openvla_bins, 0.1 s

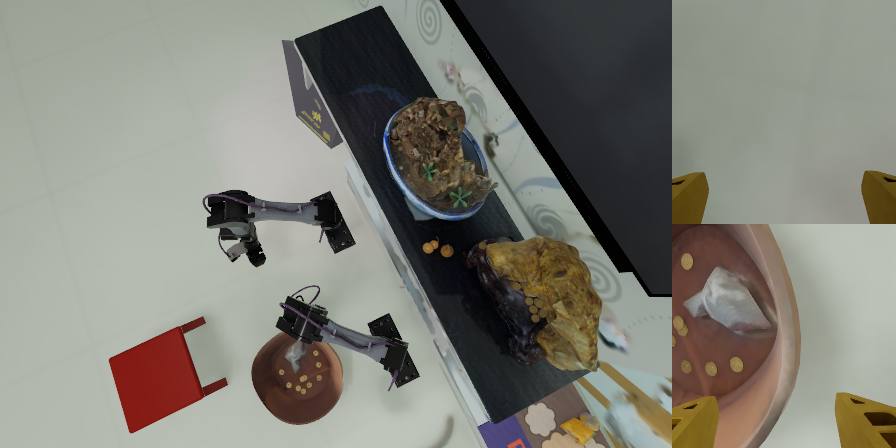R -126 423 1282, -30 53 79, -2 -84 55, 56. L -345 136 1310, -9 64 77, -55 -67 49, 75. Camera 1055, 0 -22 -98

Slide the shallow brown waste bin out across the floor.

125 133 136 129 128 128 124 128 128 128 128 128 128 202
